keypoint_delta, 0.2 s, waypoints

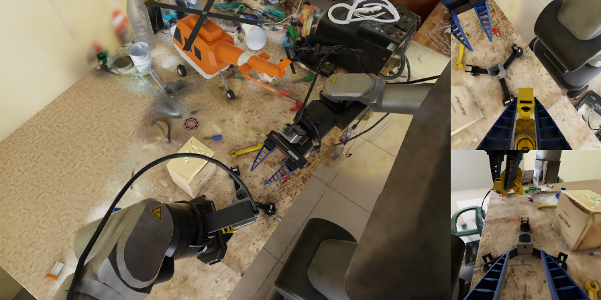R 92 654 287, -70 37 -61, -66 -2 75, 46. L 2 605 138, 50 84 24, 32 8 -94, 21. Camera 733, 0 88 48, 100 0 0

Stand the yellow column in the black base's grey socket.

R547500538496477492492479500 L507493530531455558539458516
